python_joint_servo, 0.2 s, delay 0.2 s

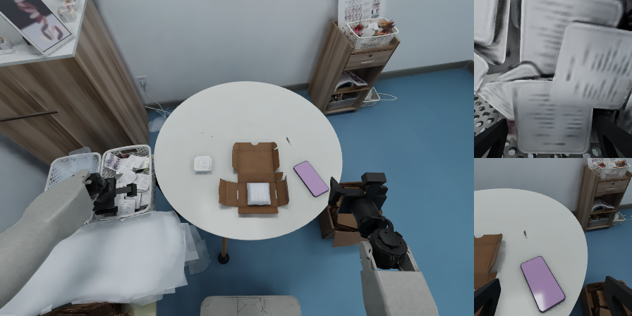R joints 30 -3 -4 125 -4 -26 0, 450 -256 234, 93 -3 -36, -3 -100 0, 89. L joints 7 55 -31 -80 -32 23 56, 487 524 17, 15 17 -97, -96 -19 -18, 76. Torso joints -135. Base. Camera 165 60 834, 52 0 -85, -1 -100 0
right.servo_j([0.527, -0.047, -0.062, 2.190, -0.070, -0.459, -0.008])
right.gripper.move(0.089)
left.servo_j([0.114, 0.966, -0.541, -1.394, -0.552, 0.403, 0.969])
left.gripper.move(0.076)
torso.move(-0.135)
base.move(0.000, 0.000, 0.000)

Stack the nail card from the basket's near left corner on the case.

left.servo_j([0.126, 0.948, -0.550, -1.362, -0.560, 0.385, 0.957])
left.gripper.move(0.036)
